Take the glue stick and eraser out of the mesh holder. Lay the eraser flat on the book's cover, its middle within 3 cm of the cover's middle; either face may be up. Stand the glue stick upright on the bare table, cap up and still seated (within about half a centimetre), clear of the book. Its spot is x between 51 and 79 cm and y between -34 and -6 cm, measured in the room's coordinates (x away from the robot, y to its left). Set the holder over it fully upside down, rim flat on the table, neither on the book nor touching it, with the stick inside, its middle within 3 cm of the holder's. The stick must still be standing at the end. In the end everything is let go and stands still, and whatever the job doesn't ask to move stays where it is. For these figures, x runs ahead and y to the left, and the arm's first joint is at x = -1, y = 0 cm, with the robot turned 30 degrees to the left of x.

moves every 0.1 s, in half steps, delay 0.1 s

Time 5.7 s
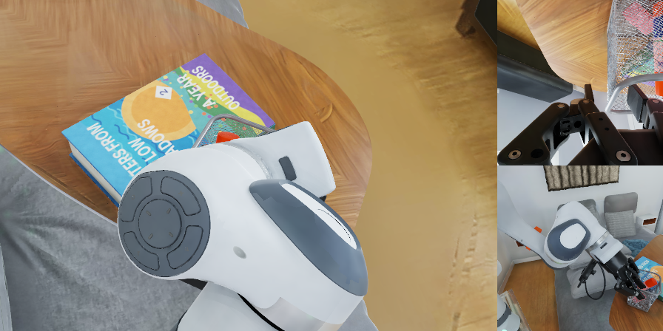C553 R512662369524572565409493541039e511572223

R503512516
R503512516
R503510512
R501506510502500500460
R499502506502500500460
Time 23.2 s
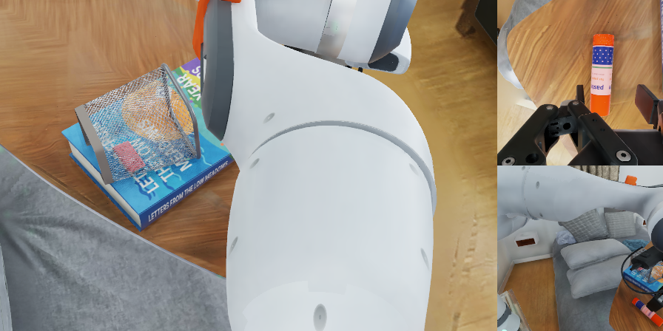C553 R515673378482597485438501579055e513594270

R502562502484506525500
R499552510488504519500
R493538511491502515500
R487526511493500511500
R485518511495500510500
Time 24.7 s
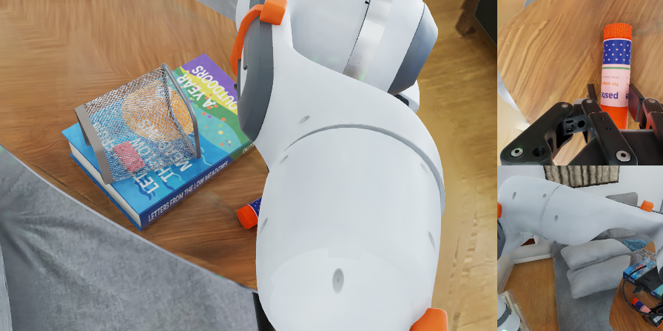C553 R516687377473593477440502580031e516601276

R491504513499502508472
R493504513499502506472
R495504512500500504472
R495504506
R498506502
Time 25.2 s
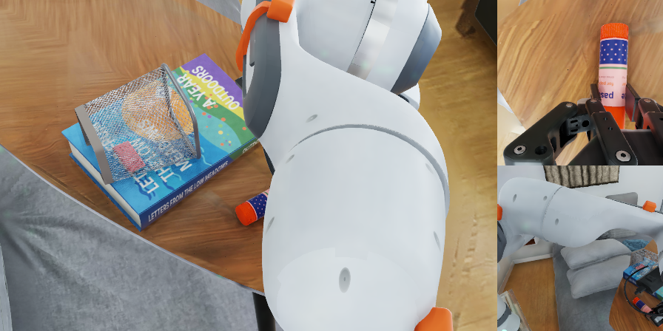C553 R515687378470593479441499581028e517601277

R498506498
R501506494
R501506494
R501506494
R501506494
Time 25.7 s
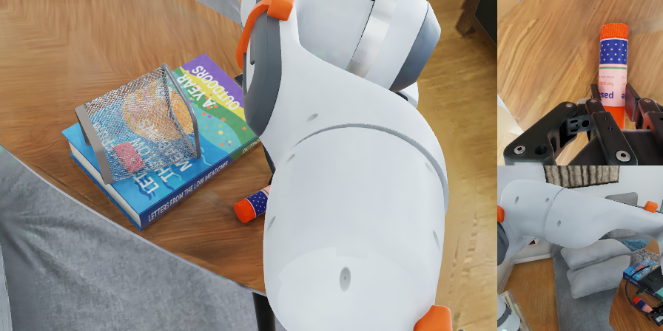C553 R515687379469593478441499581028e516602277

R501506494
R501506494
R501506494
R501506494
R501506494
R501490490507504487490
R503476486516508473490
R504466482526508460490
R503454472531506451490
R501444462533506449490
R502440454535504449490
R507440448535504451490
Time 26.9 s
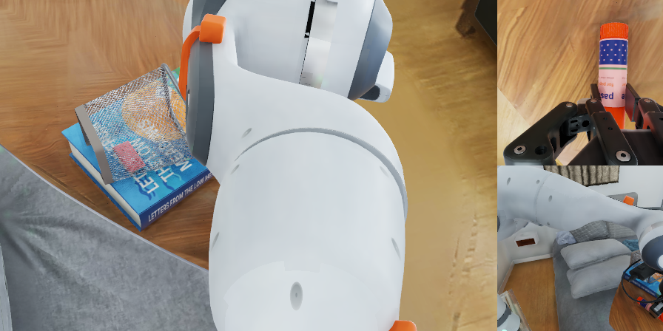C553 R515684382492599493441501581028e511593269

R509442447536504453490
R509446447536504455490
R507450446536502455490
R505454448536500457490
R502456452538500457490
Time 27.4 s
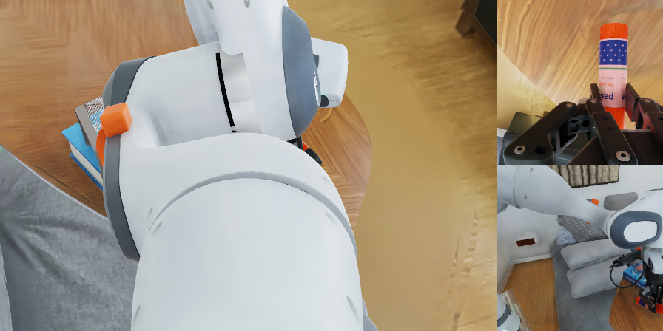C553 R516676379523596513442503582028e506583255

R500460454538500459490
R500462456540498459490
R500466458538496461490
R498470460538496461490
R497474464537496463490
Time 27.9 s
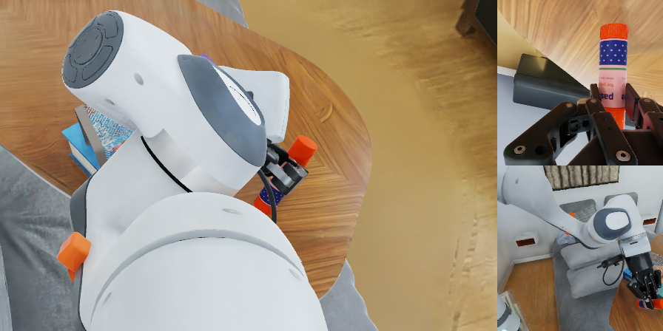C553 R517670377552580531443504582028e505578246

R497476466537496463490
R499478466536496461490
R501478466536498461490
R501480468536498459490
R499482472536498459490
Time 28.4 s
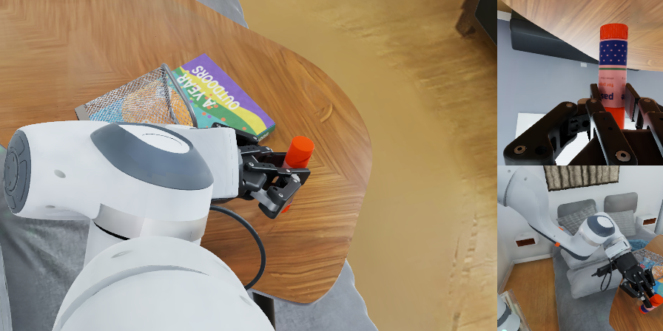C553 R518668375570554547443503582028e503578243

R494492475529496465490
R492500477525494472490
R490510477515494485490
R490514477509494495490
R490508477504494500490
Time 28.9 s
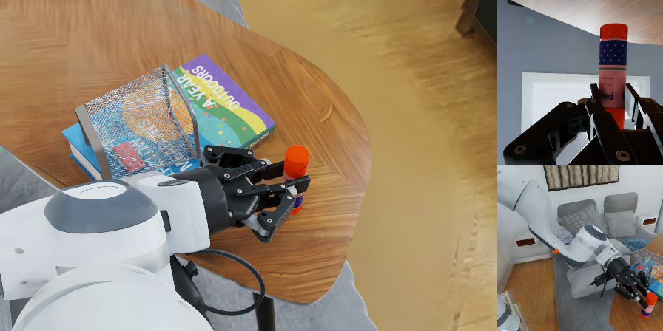C553 R519668373579532553444502583028e499579245

R490504479502494502490
R488504477502492504490
R488508477502492504490
R488508477501492506490
R488510479502492504490
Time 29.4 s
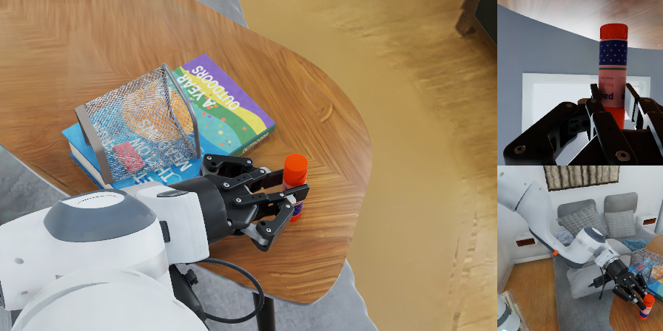C553 R518671372579532553444502583028e499579246

R488512483502492504490
R487508485502492504490
R487506487502492504490
R487504487502492504490
R487502487502492504490
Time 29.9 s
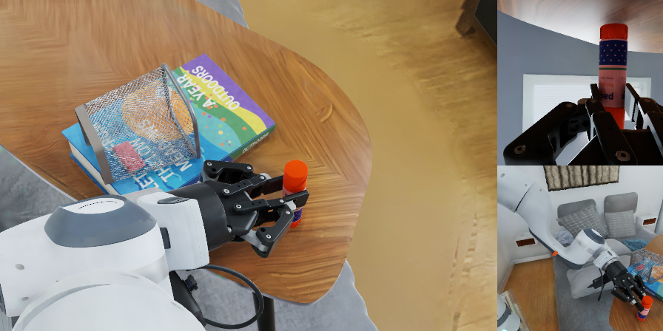C553 R518672371579532553444502583027e498579246

R487502487502492504490
R489500487502492504490
R495496488500494504490
R499496488
R501496492
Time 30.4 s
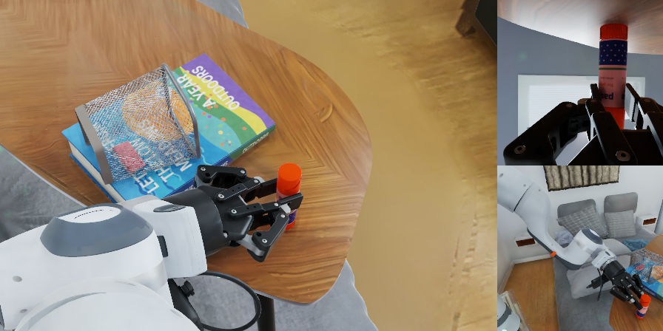C553 R517673370577533555441501581027e499579245

R502496496
R502498500
R502498504
R502498504
R502498504
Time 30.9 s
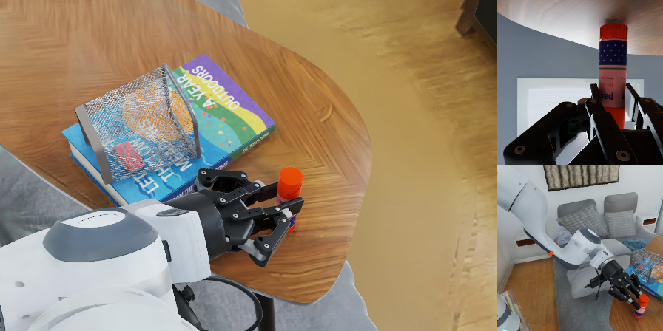C553 R517672369576534556441500580027e500578243

R500498504
R500500504
R500500504
R500500504
R500500504
R500500504
R500500504
R500500504
R500500504
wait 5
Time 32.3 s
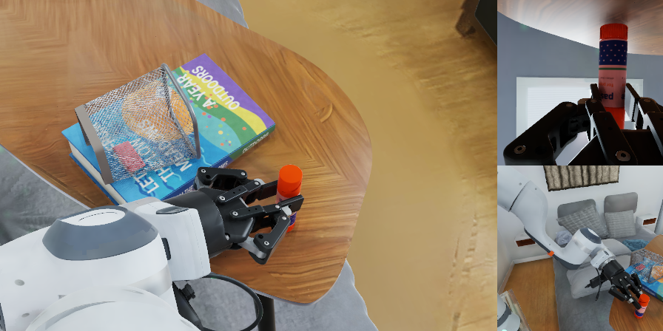C553 R517672369576534556440501580027e500578243

hold
hold
hold
hold
R502498498502502500536
R502498498502502500536
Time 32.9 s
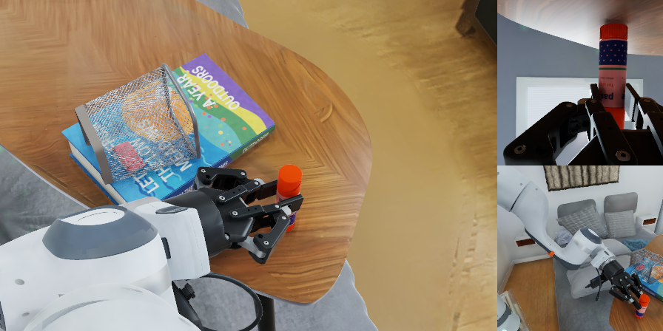C553 R517672369576534556440501580027e500578244

R502498498502502500536
R500500498500502500529
R500502498500502500520
R500502498500500500512
hold
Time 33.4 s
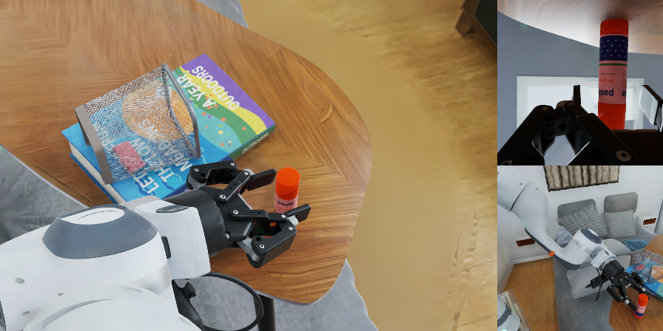C553 R517672370576533556441501581062e500578243

hold
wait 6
R476490482
R453480464
R455480464
R442474455500500504500
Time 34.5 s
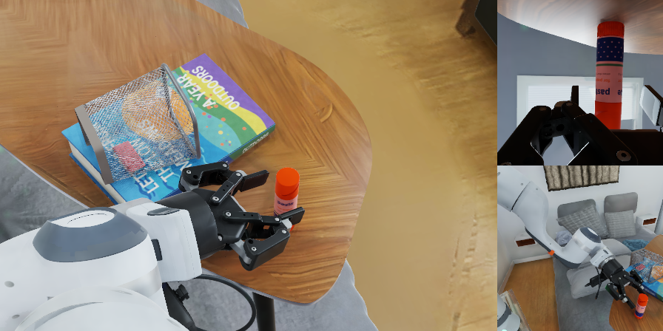C553 R514672368576533556441501581064e499578243

R438470450497502506500
R444468453497502506500
R434468456493504507510
R427470461491504507510
R419468466491506509508
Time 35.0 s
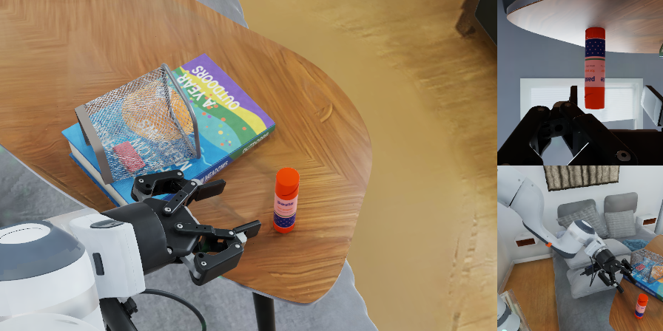C553 R501669362576535555442499581070e498577239

R438472478493504505500
R436472480493506505506
R431474482491508507506
R419474481489508507505
R433478488491506505500
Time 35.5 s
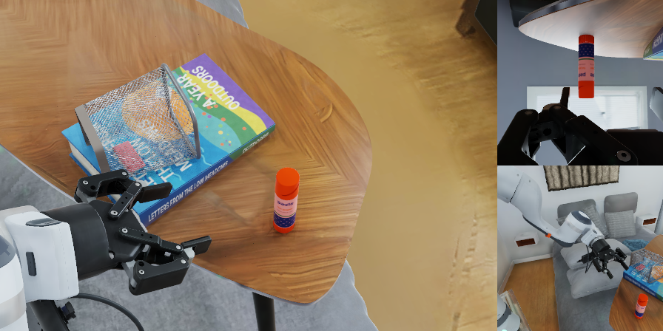C553 R488665357576541551445498584080e495577238

R428482497491506505508
R425486507491508507508
R413486512489510507506
R430488514491508505500
R429490530492506503500
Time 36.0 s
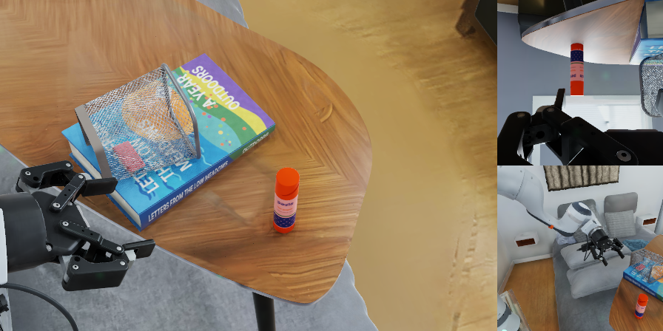C553 R474661355575547547448498586088e491579239

R430494546492506503500
R435494552492506503500
R434496566492508503500
R439498571494506503500
R443500573494506503500
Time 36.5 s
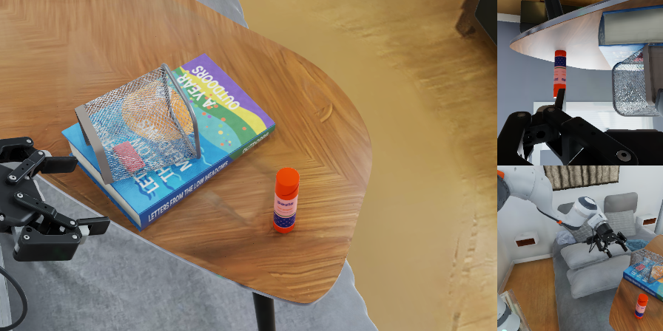C553 R462660362575551543451498587087e483584246

R459500556494506501500
R469500553494506501500
R476500548494504501500
R478498546494504501500
R480498540494504501500
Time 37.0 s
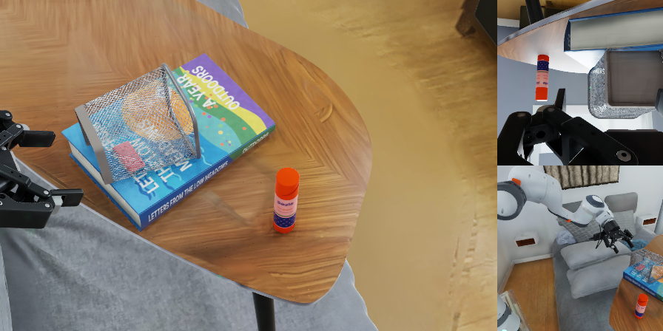C553 R455661370575552541452498588087e477591253

R483498535494504501500
R485498531496502502500
R487498529
R489498527496502502500
R490498525494504501500
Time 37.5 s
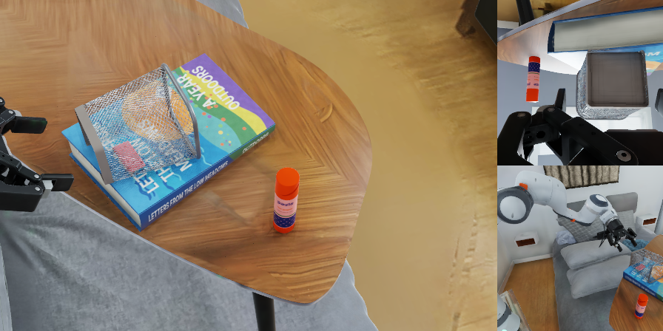C553 R452661375574553541453498588087e474595257

R492498523494504501500
R494498520
R499498514
R501498510
R501498508
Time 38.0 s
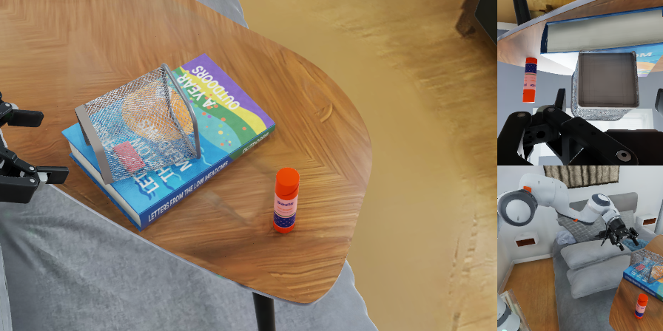C553 R450661377575554539454499589087e472598259

R501498508
R501498506
hold
hold
hold
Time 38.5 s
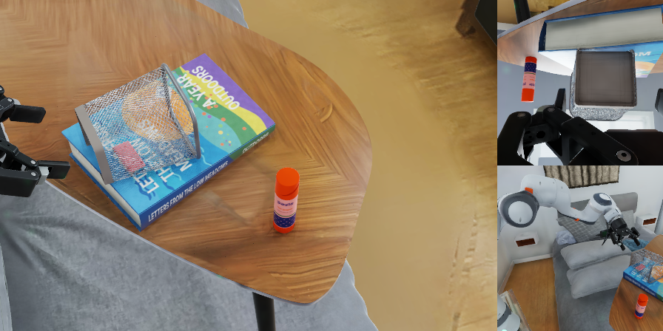C553 R451660378575555538455500589087e472599260

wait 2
R519510510
R535518517
R542522522
R544528524
R536528523
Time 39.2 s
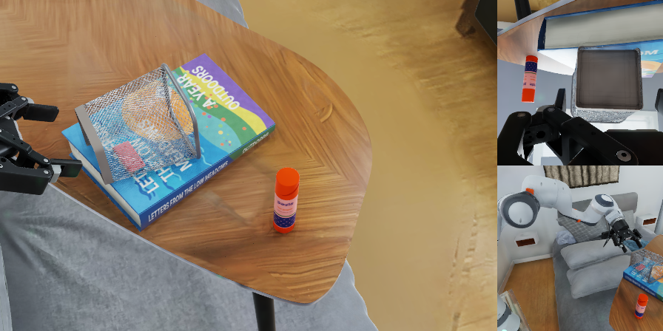C553 R455662380576554536456501590087e472600261

R528526519
R523522516
R517520512502494502500
R513516511504494502500
R513516511504494502500
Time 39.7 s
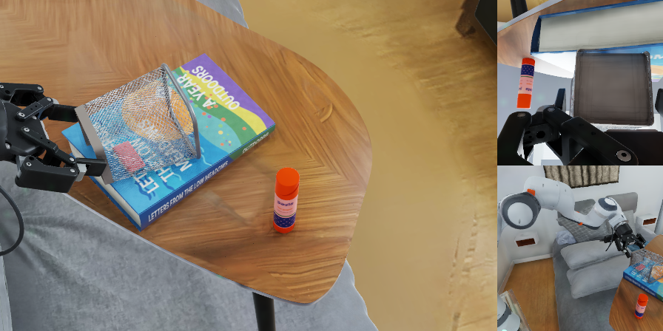C553 R460665383576555535457502590087e474600262

R515514511504496500500
R517514510
R513512509504496500500
R507510509504494502500
R503508506504494502500
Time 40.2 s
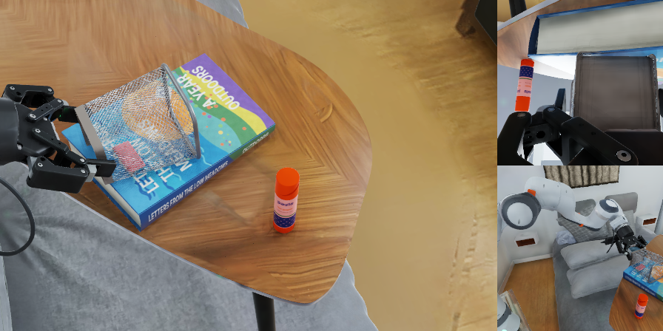C553 R462667383576555535457502590087e474600263

R501506506504494502460
R502504504504494500460
R502504504504496500460
R504502502504496500460
R504502500504496502460
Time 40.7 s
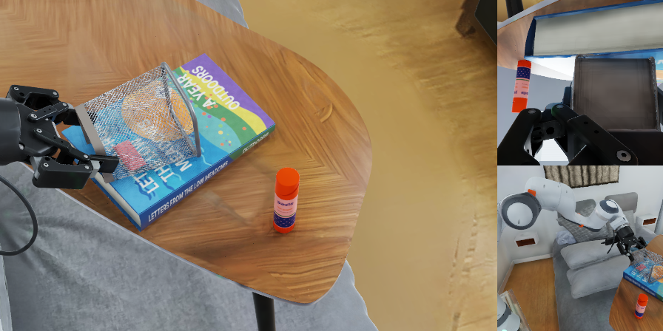C553 R462668384576555536456502590076e474600263

R502502498504498502460
R502502498
R502502496
R502502496
R502502498
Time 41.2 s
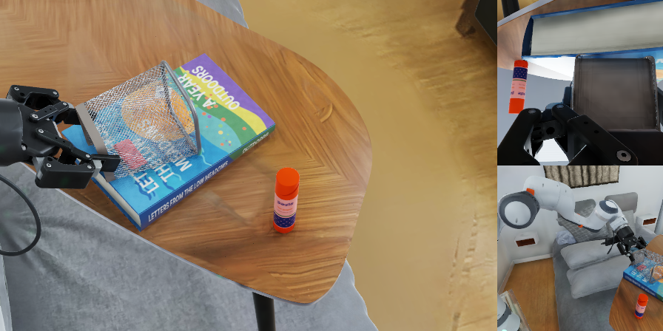C553 R462668385575555538454500589076e475599262

R502502498
R502502498
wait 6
R494480499496502502490
R486458501495504506490
R482442500489496515490
R474428502482488524490
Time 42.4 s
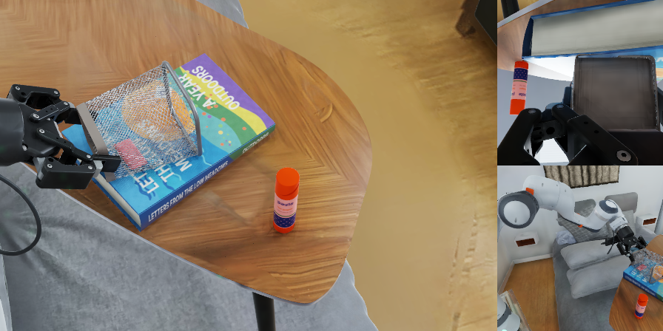C553 R462667384574556538455499589076e476598262

R474424504475478532490
R473426508472470538490
R485440513470474541490
R495454514468478543490
R499470516472484538490
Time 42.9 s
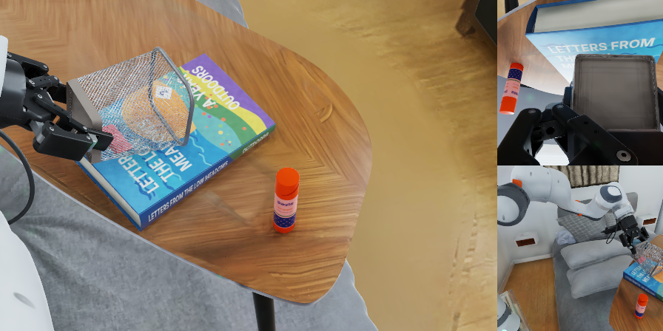C553 R460658385558574534447501585076e482592260

R498476520479486530490
R490480519486490521490
R482482516491490513490
R479480514493490509490
R479480514493490509490
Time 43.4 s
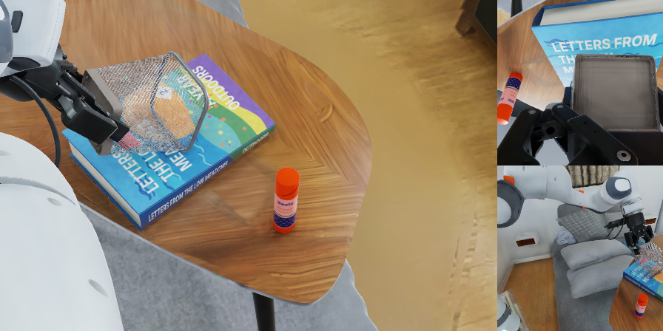C553 R464657386545585527445502583076e488591261

R483480514493492509490
R486480517493492507490
R488478517493494507490
R488480517493494507490
R486480517493494507490
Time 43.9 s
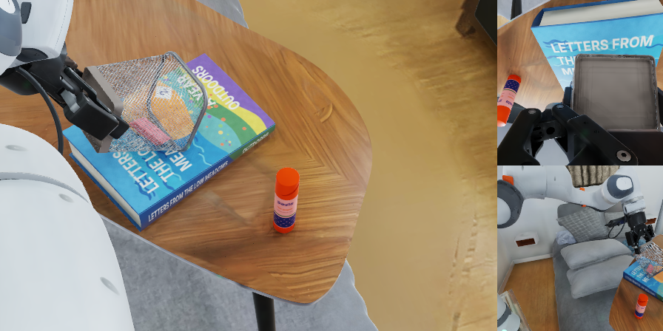C553 R463656386541587526444502583076e489591261

R487482515491494507490
R487482515491494507490
R489484515491494505490
R489482515491494505490
R489484513491494505490
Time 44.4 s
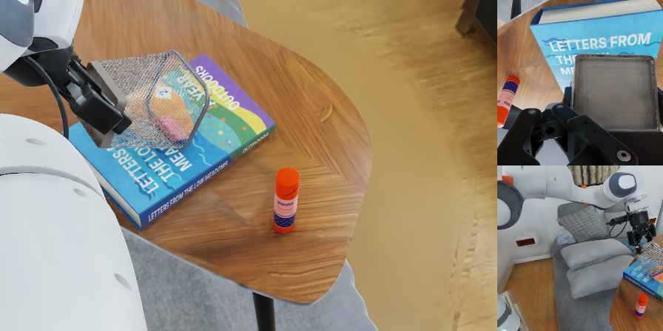C553 R464655387538589524444501583076e489591262

R487482513491494507490
R489482513491494507490
R489482513491492507490
R489482513491492507490
R489482513491494507490
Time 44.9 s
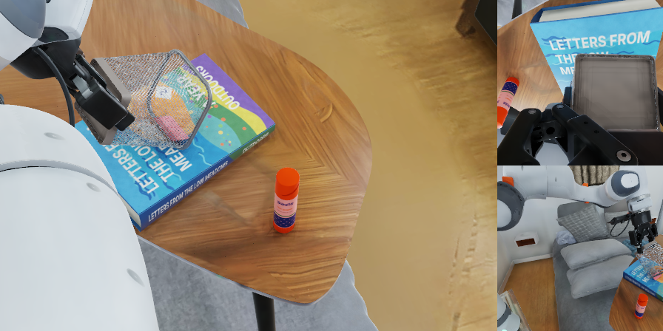C553 R465655388535591522444501583076e490592263

R489484513491494507490
R487484511491494505490
R485486511494494503490
R483486510494494501490
R483486509496492502490
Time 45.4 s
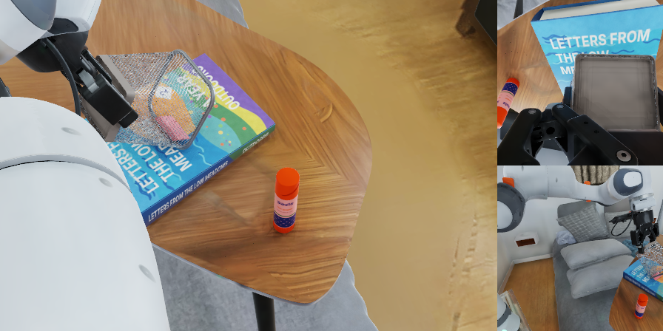C553 R466654388533592520444502583076e490593264

R483486509496492502490
R485484511498494502490
R487482511
R489484511
R493484509
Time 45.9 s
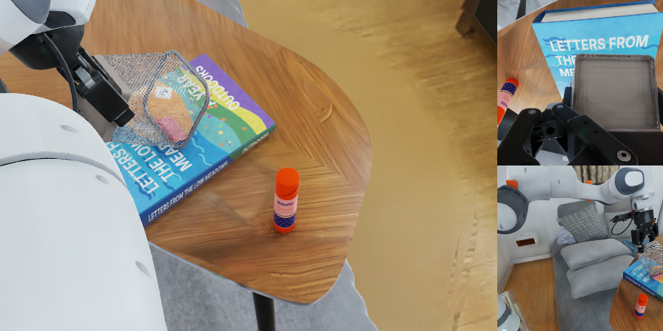C553 R464654389532593518442504581076e490594266

R499488506
R502492502
R502496498
R502498496
R502500496
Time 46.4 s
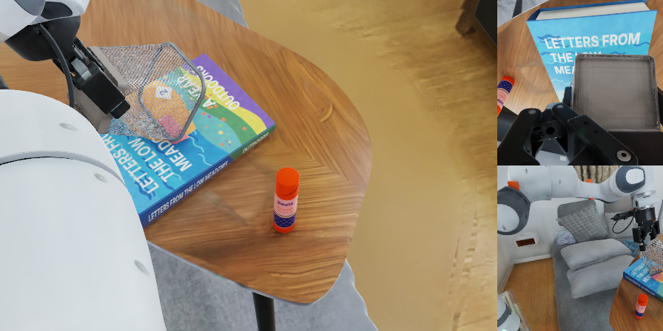C553 R463653390531593519441503581076e489595267

R502500496
R502500496
R502500496
R502500496
R502500496
R502500496
R502500496
R504500496
R504500498
R504498498
R502496498
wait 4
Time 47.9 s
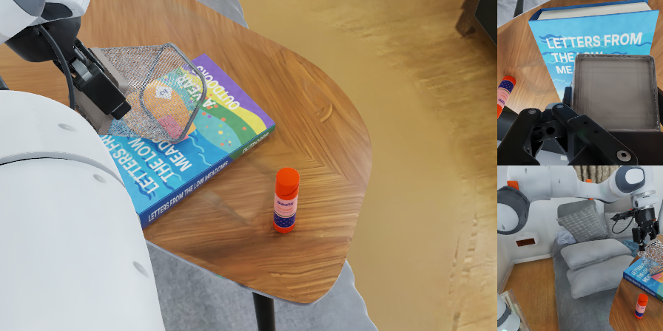C553 R463653389531593519441503581076e489595266

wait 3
R495480491493502509490
R490458479486502519490
R517436469477506532490
R545422470472506540490
R573416472470504545490
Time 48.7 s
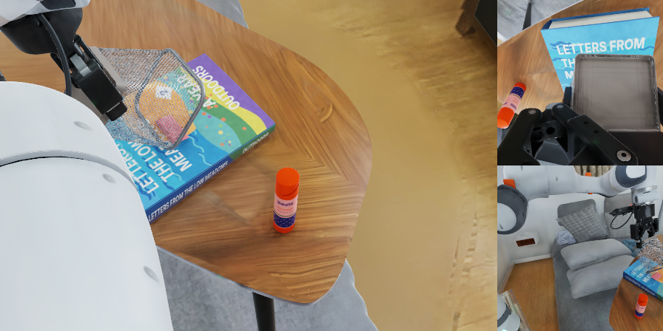C553 R464648385525596512444504583076e491594266

R585420476470504547490
R581436475472502544490
R572450476476502540490
R558466481481500534490
R556480481483500533490
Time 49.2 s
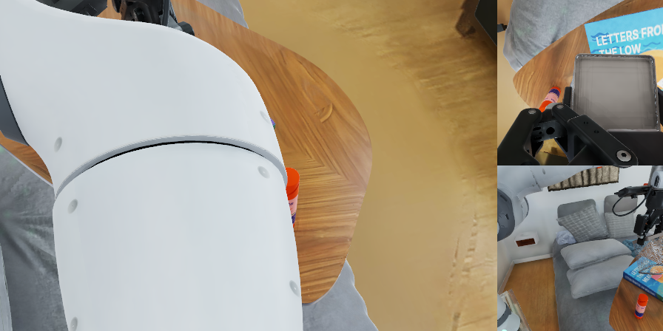C553 R482634378501600494450506586076e502594269

R560488477485498531490
R567492474485500531490
R548494480490498523490
R551492472490498525490
R553490467490498525490
